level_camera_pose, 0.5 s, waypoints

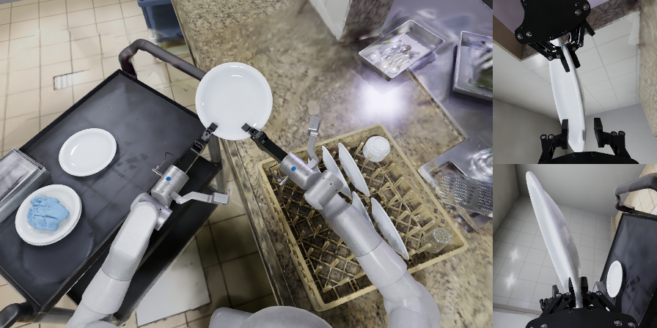R 3 692 493, -73 -5 69, 15 96 23, 7. L -94 687 483, 55 -16 82, -20 93 31, 33. Camera 1041, 0 87 49, 100 0 0
R501673373427495569515596523007 L477672371555484582480593531033

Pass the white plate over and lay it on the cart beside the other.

R501673373427495569515596523000 L480670377555484582480593531034
